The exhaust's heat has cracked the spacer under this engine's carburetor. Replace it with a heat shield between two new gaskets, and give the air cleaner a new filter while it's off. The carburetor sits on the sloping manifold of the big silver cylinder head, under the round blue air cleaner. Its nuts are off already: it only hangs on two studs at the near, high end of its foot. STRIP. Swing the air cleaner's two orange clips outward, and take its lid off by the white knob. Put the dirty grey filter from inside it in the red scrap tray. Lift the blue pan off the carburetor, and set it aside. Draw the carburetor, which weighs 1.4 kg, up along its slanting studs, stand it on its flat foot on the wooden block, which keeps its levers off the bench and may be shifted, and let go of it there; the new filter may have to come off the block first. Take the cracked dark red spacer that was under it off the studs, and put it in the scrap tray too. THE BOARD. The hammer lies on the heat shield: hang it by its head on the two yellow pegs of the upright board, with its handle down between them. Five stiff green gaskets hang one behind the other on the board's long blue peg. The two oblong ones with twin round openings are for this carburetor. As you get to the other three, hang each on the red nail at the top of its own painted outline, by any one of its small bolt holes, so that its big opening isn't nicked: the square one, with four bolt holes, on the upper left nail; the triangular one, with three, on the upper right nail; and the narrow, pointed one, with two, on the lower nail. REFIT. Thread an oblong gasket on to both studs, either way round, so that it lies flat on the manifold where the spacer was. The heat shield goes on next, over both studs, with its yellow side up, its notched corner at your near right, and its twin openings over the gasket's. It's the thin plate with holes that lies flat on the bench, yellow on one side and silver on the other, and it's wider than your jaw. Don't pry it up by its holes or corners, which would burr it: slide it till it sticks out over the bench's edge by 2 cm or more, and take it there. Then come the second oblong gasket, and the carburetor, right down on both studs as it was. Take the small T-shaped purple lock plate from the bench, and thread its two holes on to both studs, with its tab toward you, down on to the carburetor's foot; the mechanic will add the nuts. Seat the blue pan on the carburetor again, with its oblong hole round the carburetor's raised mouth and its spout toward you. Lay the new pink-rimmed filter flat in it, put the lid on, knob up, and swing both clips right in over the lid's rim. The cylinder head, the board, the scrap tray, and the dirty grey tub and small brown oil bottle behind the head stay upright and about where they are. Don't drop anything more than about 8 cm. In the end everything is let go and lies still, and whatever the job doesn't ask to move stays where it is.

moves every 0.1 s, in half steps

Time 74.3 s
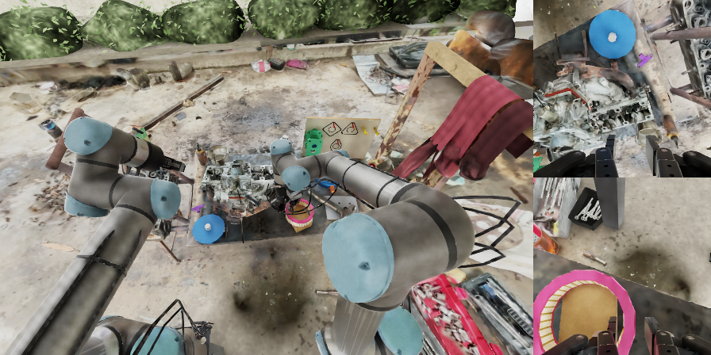C550 R520708372511597476409500458033 L426638376519585550406501535035

R502508498
R502508498
R502506500
hold
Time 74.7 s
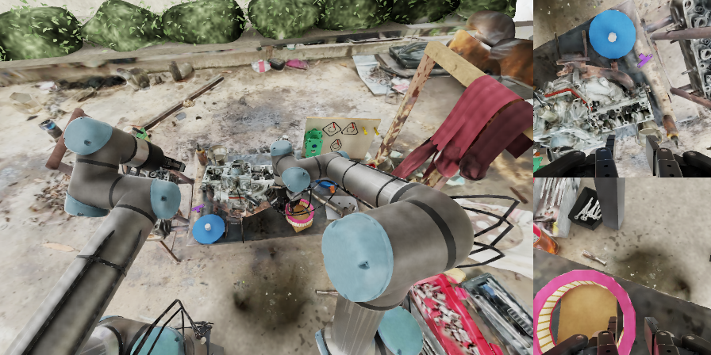C550 R520709371511597476409500458033 L426638376519585550406501535035

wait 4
R500506498
R500512496
R501516494
R503520494
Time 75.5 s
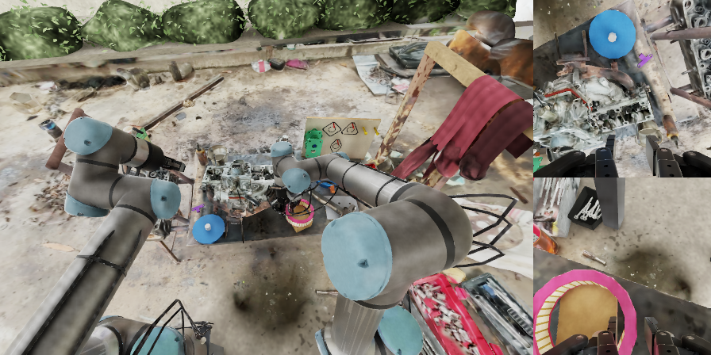C550 R520710371511597476409500458033 L426638376519585550406501535035

R502516496
R500514496
R500508498
R500504498
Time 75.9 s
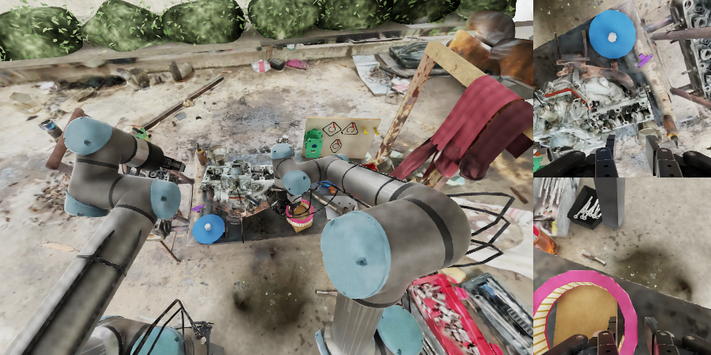C550 R520712371511597476409500458033 L426638376519585550406501535035

R500502498500500500468
R500502500500500500468
R500500500500500500468
R500500500500500500469
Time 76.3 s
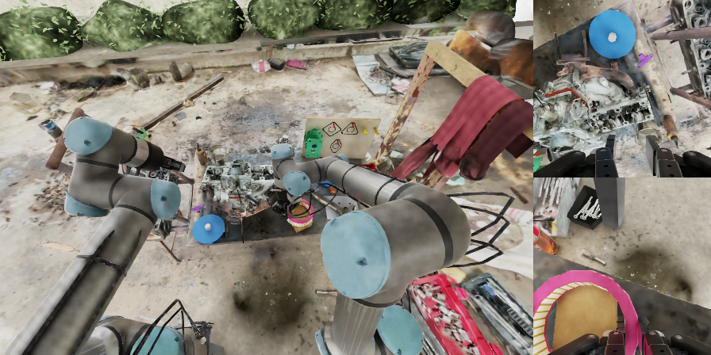C550 R520712371511597476409500458015 L426638376519585550406501535035

R500500500500500500485
R500500500500500500486
R500500500500500500486
R500500500500500500486
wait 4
R500490500
R500480500
R502468500
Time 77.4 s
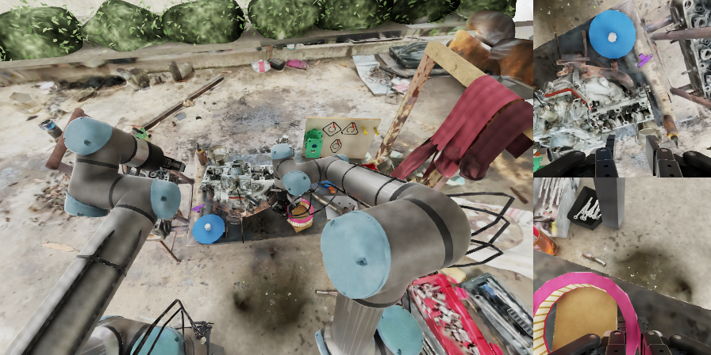C550 R521712370511596476409500458014 L426638376519585550406501535035

R504458502
R504458502
R510456503
R512456503
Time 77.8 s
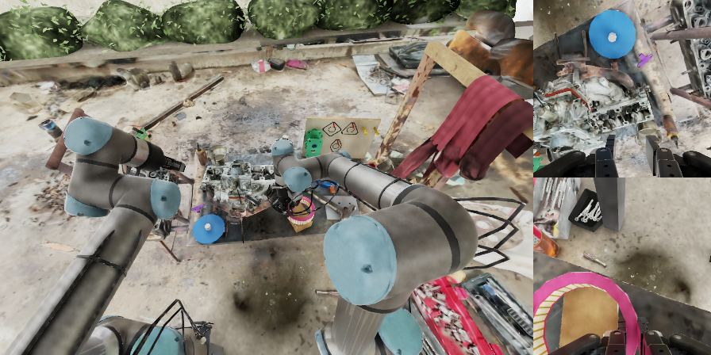C550 R521707370511596476409500458014 L426638376519585550406501535035

R514460503
R516462502
R518462502
R514470501
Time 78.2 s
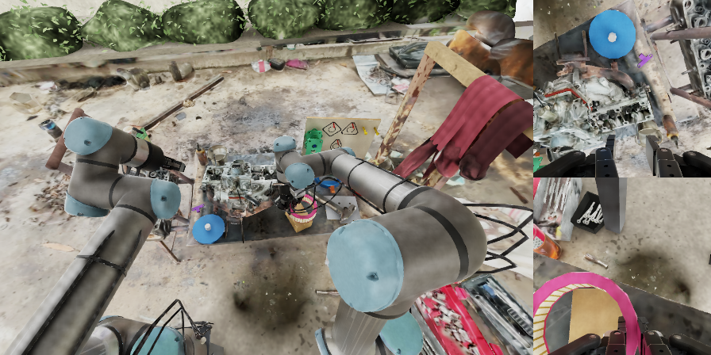C550 R523703370511596476409500458014 L426638376519585550406501535035

R510478503
R506486503
R504492502
R502494502
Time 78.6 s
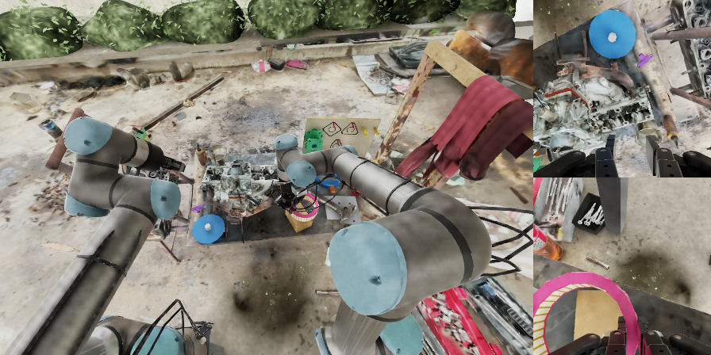C550 R524701370511596476409500458014 L426638376519585550406501535035

R500494502
R500496502
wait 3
R508502503
R533504515502496500490
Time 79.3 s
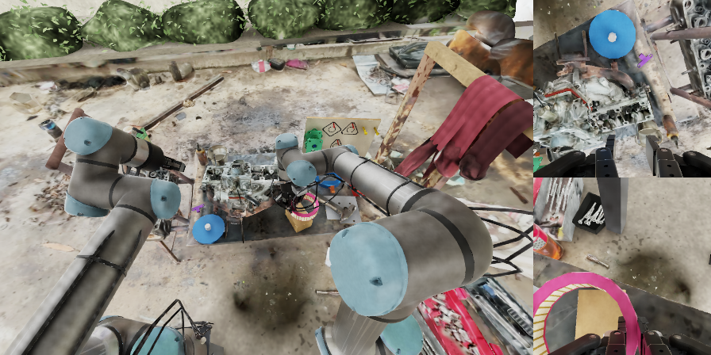C550 R524701371511597476409500458014 L426638376519585550406501535035

R569508531502492502490
R614514547504488502490
R661520558504482504490
R705522562506478503490
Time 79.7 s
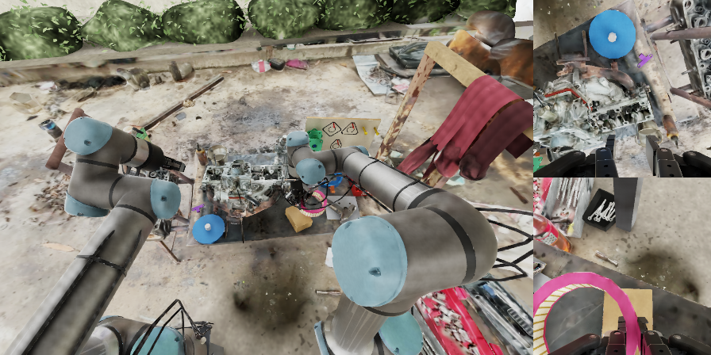C550 R536702376511597478411499454014 L426638376519585550406501535035

R744526558504474502490
R697520541504480502490
R716522529502478500490
R732522514502476500490
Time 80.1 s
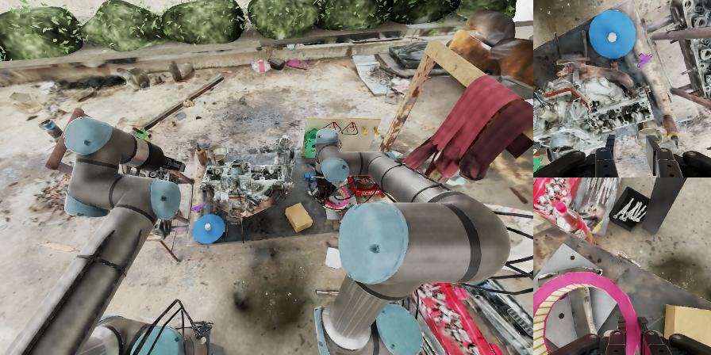C550 R562704383512598481416500446014 L426638376519585550406501535035

R759522501500474498490
R708518494500480498490
R713516478498478498490
R710516464496480496490
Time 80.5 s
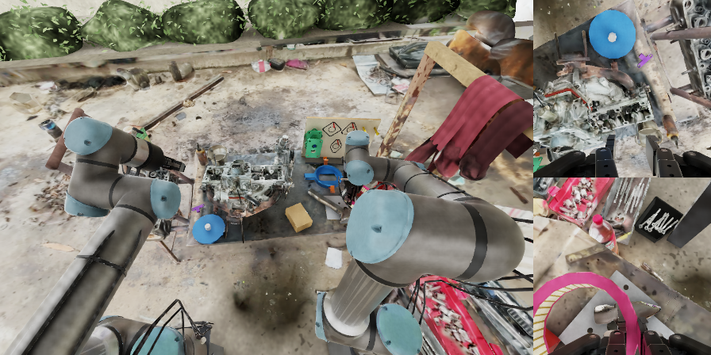C550 R590706383514597483421500438014 L426638376519585550406501535035

R712516452496478496490
R700514445494480495490
R670512444494482497490
R627510454494488497490
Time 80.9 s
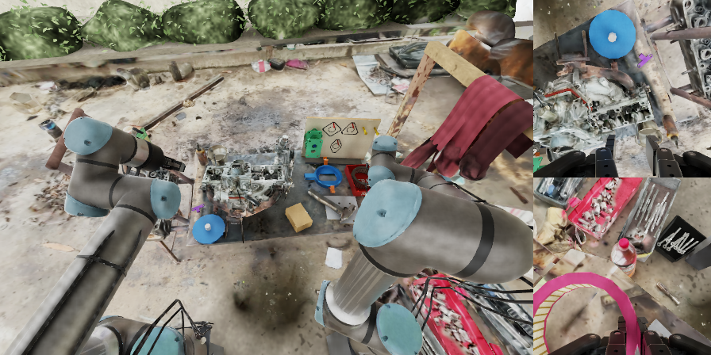C550 R614708377517597482427501432014 L426638376519585550406501535035

R582508466496492500490
R546506478
R523504488
R511504493
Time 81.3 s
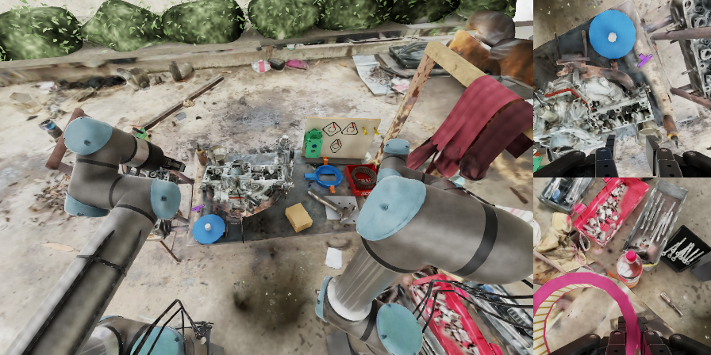C550 R621708374518597482429500430014 L426638376519585550406501535035

R504502496
hold
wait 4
R498512500
R498524500
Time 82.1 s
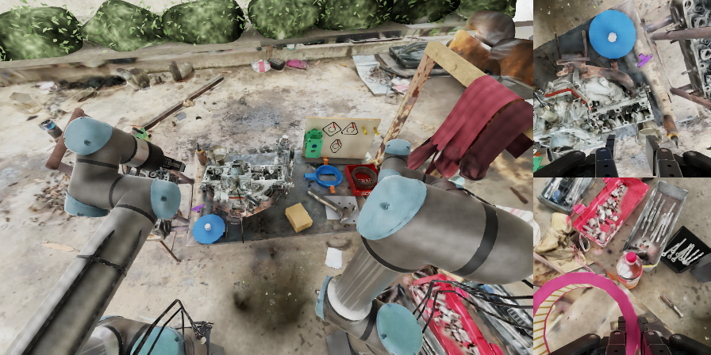C550 R622709374518597481429500430014 L426638376519585550406501535035

R498524500
R498534500
R498538500
R500544500
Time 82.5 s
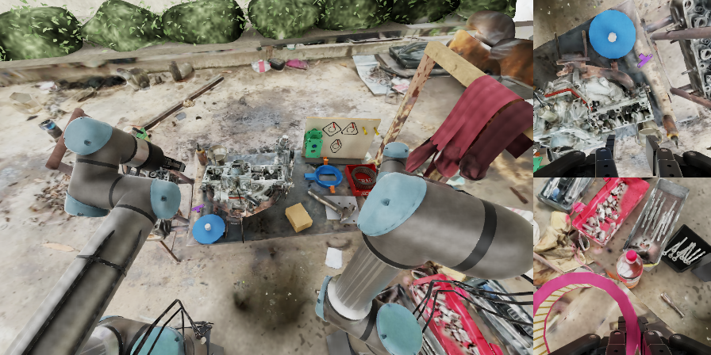C550 R622712374518597481429500430014 L426638376519585550406501535035

R500538500
R500540500
R500542500
R500544500
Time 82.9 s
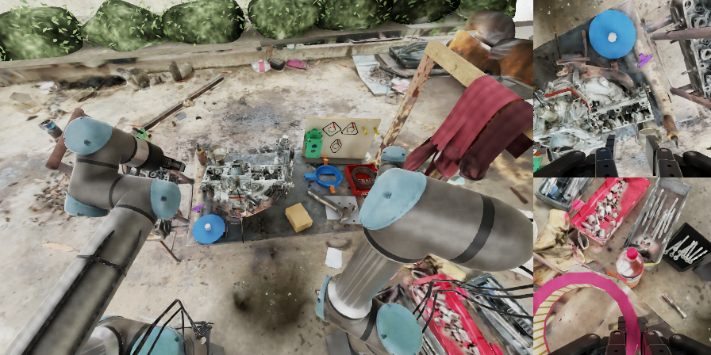C550 R622717374518597482429500430014 L426638376519585550406501535035

R500542500
R500540500
R500532500
R500524500
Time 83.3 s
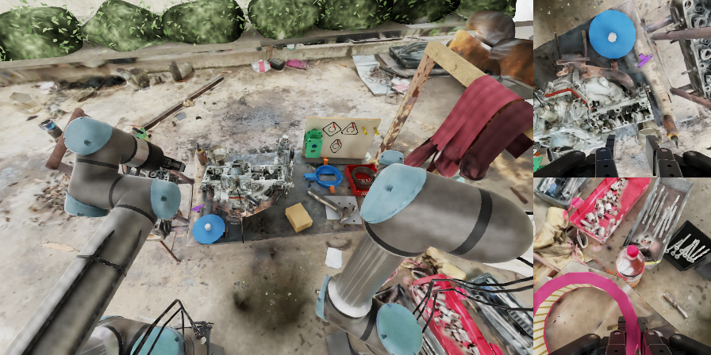C550 R622721374518597482429500430014 L426638376519585550406501535035

R500516500
R500510500
R500506500500500500514
R500504500500500500513
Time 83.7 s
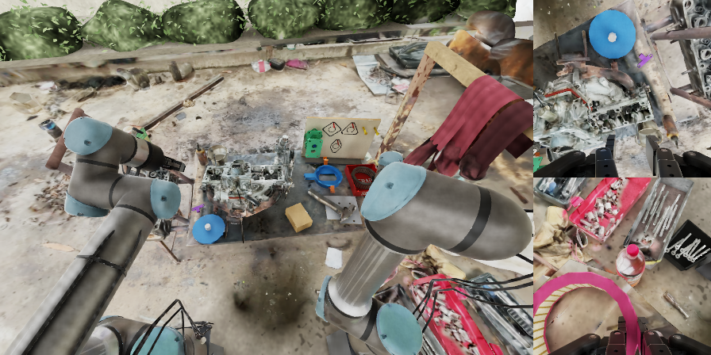C550 R622723374518597482429500430014 L426638376519585550406501535035

R498504500500500500513
R498502500500500500513
hold
hold
